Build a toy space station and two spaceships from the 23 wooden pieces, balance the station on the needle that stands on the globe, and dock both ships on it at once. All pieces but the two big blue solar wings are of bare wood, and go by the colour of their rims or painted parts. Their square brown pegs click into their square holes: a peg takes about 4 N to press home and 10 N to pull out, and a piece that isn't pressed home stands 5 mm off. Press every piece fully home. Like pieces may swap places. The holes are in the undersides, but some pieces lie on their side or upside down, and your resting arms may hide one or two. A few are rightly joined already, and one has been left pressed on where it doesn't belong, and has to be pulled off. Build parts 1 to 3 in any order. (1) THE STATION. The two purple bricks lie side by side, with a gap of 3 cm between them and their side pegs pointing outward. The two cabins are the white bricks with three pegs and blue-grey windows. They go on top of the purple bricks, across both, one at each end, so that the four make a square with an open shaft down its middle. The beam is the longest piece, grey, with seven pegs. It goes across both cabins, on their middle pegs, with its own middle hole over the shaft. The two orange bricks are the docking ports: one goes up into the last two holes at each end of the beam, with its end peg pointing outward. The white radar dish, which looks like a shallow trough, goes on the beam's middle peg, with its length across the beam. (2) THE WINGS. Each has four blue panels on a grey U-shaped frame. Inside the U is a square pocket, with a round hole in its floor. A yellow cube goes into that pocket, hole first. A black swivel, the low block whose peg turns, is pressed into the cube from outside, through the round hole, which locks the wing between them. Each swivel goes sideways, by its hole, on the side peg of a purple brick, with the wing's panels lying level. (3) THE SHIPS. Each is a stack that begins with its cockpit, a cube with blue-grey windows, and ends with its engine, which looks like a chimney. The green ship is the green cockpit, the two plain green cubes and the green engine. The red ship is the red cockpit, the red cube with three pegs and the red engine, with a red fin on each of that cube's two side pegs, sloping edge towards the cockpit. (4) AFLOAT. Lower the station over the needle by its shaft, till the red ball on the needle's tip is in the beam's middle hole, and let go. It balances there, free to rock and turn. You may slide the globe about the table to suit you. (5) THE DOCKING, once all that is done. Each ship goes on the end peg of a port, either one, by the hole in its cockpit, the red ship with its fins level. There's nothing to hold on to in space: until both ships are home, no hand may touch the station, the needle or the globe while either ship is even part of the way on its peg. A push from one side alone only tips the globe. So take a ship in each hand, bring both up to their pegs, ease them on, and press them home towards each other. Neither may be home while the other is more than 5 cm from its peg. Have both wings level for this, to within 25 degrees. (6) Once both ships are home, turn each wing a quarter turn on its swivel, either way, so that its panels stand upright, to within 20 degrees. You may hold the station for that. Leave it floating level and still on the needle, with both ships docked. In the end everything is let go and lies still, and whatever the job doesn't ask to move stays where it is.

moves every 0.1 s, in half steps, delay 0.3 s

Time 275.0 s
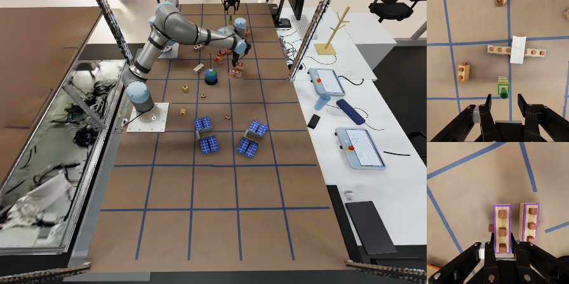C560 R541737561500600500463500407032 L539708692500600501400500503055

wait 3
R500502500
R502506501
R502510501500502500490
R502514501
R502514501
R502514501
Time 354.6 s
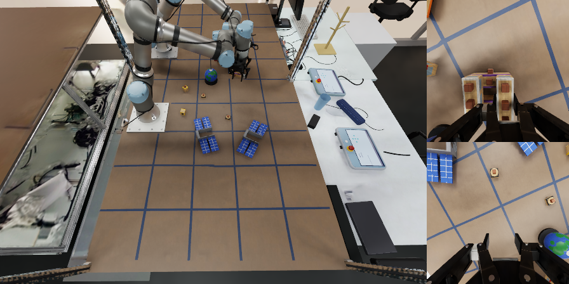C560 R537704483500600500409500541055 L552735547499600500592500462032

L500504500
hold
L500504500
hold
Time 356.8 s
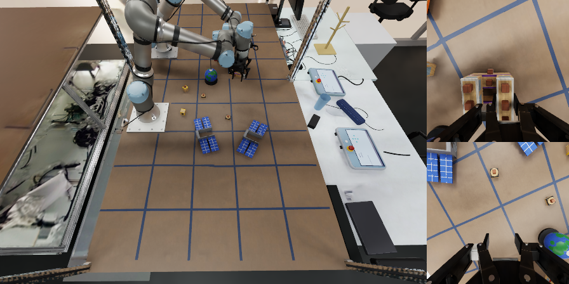C560 R537704483500600500409500541055 L552736547499600500592501462042

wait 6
L502454501
L502408501
L502410501
L502428501
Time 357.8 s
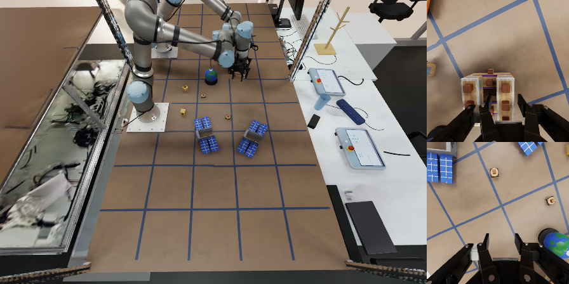C560 R537704483500600500409500541055 L552736547499600500592501462055

L500456500
L500478500
L500488500
L503494499
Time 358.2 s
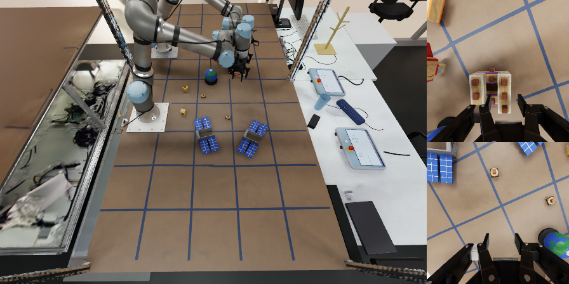C560 R537704483500600500409500541055 L552727547499600500592501462055

L503500499
L503502499
L500504500
L500506500
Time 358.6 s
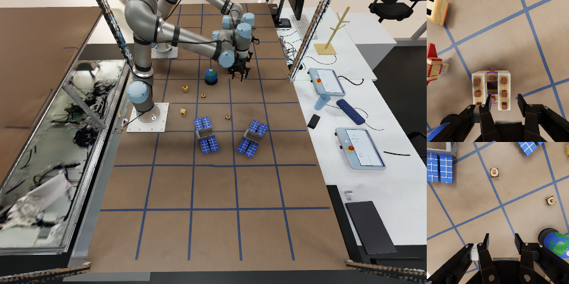C560 R537704483500600500409500541055 L552724547499600500592501462055

L500506500
L500506500
L497506501
L497504501
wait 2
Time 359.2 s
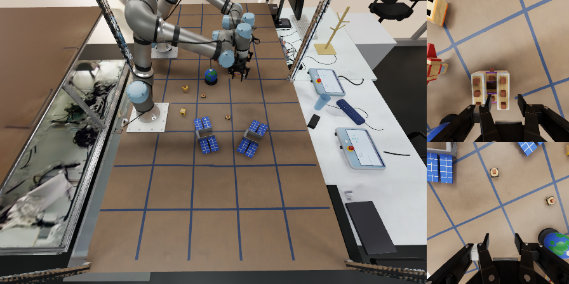C560 R537704483500600500409500541055 L553724547500600500592500462055

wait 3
L508482512
L524438545
L542370595
L556292651
L546316634
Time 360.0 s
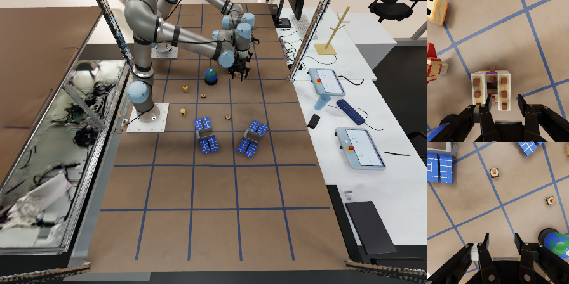C560 R537704483500600500409500541055 L552725548499600500592501462055

L538268674
L523324632
L508280667
L500330626
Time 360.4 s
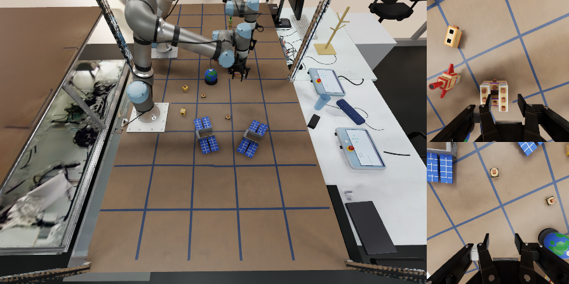C560 R537704483500600500409500541055 L558706561499600500592501462055

L482292656
L481340618
L465314635
L453316632
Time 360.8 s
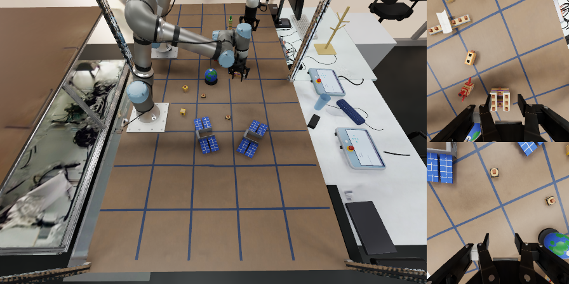C560 R537704483500600500409500541055 L560683579499600500592501462055

L452338614
L461380584
L475424552
L485458529
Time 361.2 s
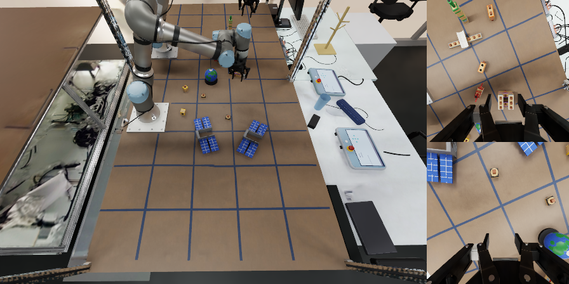C560 R537704483500600500409500541055 L556662595499600500592501462055

L494476515
L497486507
L498490504
L499492502
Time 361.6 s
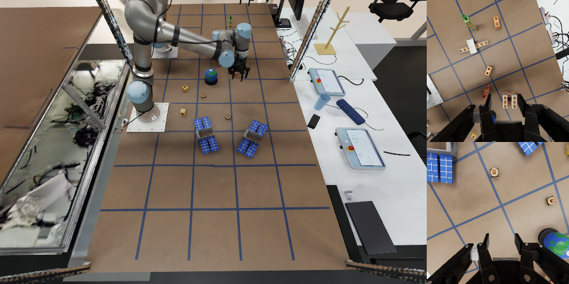C560 R537704483500600500409500541055 L553651603499600500592501462055

L500496500
hold
hold
hold
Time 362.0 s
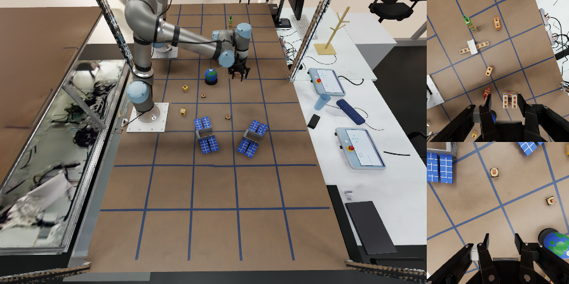C560 R537704483500600500409500541055 L552650604499600500592501462055

hold
R501500503500498500500
R505502509500492500500
R511504520500484500500
R519504537501472498500
R526506555500460496500
R532508573500448496500
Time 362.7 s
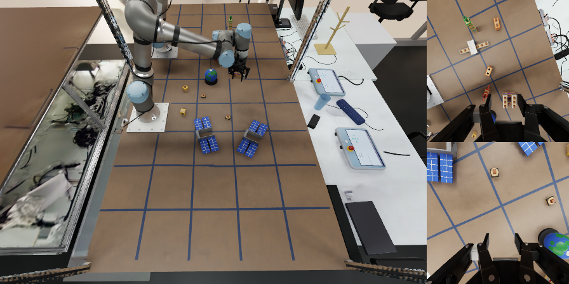C560 R537704483500600500408500540055 L552650604500600500592500462055

R539512591501436494500
R542514608499424493500
R544518624500414491500
R544520639498406490500
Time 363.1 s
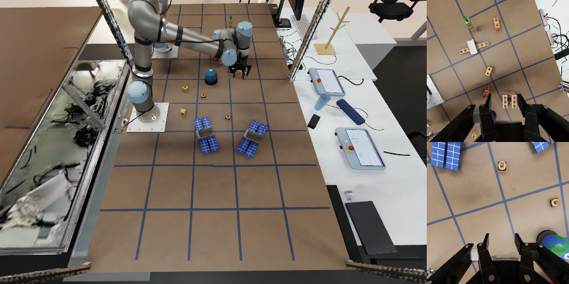C560 R540705489501600500403501525055 L552650604500600500592500462055

R542524654498398488500
R538526669497392488500
R535530681497388488500
R527534693495382487500
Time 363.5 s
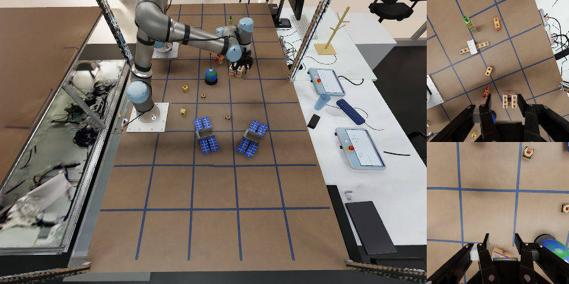C560 R545707503504600501400504491055 L552650604499600500592500462055

R519536702495380487500
R509540709494376484500
R501542714494376484500
R490544718494376484500
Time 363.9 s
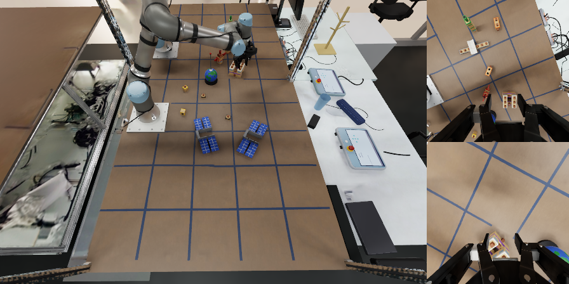C560 R549710524509600502416509447055 L552650604499600500592501462055

R479546718494376484500
R469548716492378483500
R460550712493380482500
R452550706493384482500
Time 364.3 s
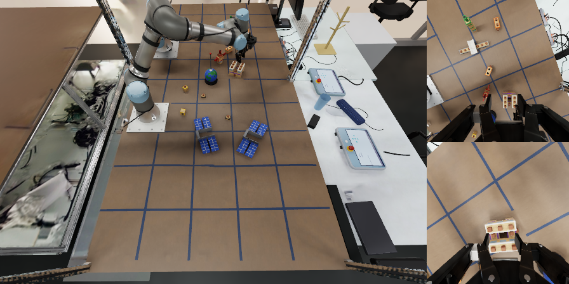C560 R550715549513599506454511412055 L552650604499600500592501462055

R444548698493390482500
R440546688493396482500
R438544673492404483500
R438542658494412484500
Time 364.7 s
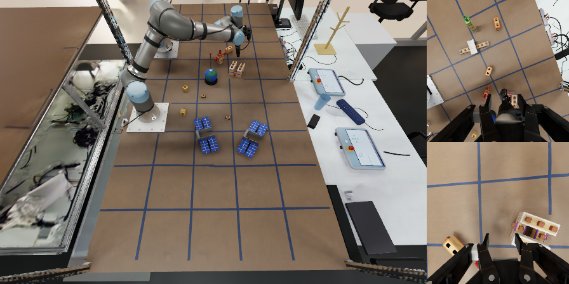C560 R546721575516598510503510401055 L552650604499600500592501462055

R439540641493420486500
R442536623495430487500
R449530602496442489500
R458524582498454490500
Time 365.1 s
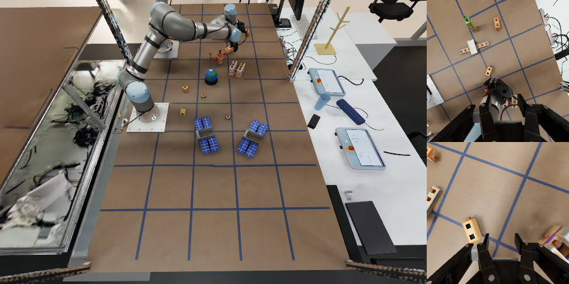C560 R539726596518597514543505410055 L552650604499600500592501462055

R470518559499466493500
R481512538500478496500
R489506521499488497500
R495504511498494499500
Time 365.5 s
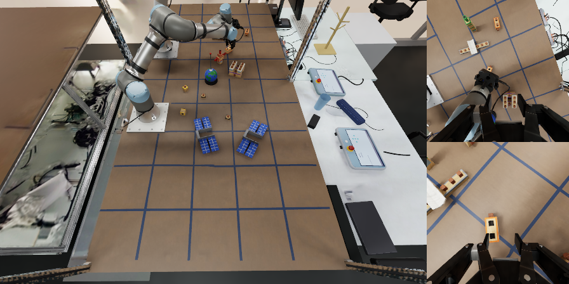C560 R533730609518597517565501424055 L552650604499600500592501462055

R498502506
R498502504
hold
hold
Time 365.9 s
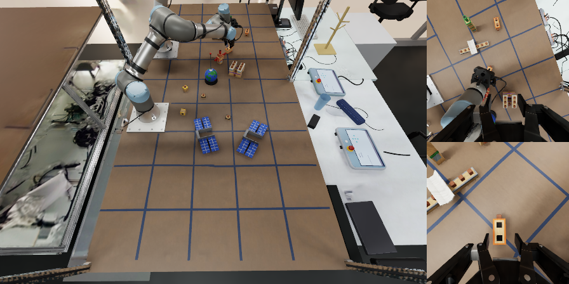C560 R531731612519597518570500429055 L552650604499600500592501462055

hold
hold
hold
hold
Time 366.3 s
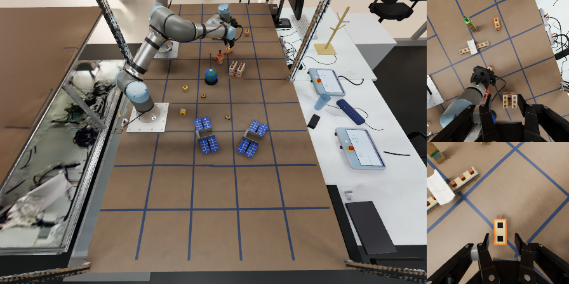C560 R531731613518597517571499429055 L552650604499600500592501462055

R500506504
R502514510
R502524510
R504530511
R505532509
R506532507
R506530507
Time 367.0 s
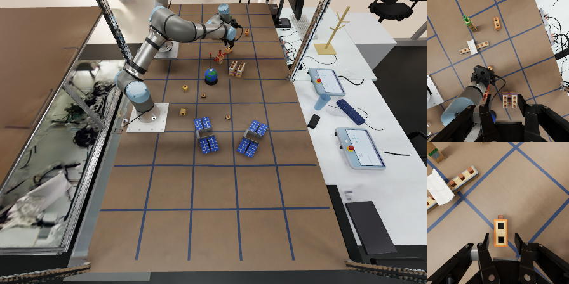C560 R531733613518597517570499429055 L552650604499600500592501462055

R504528506
R505524504
R503520503
R503514503
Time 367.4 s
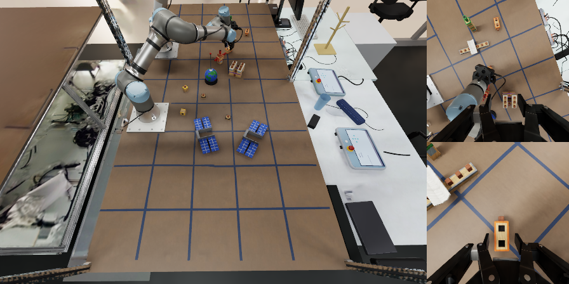C560 R531737614518597517570499429055 L552650604499600500592501462055

R501510503
R501506503503500499460
R502502501503500499460
R502502501501500498460
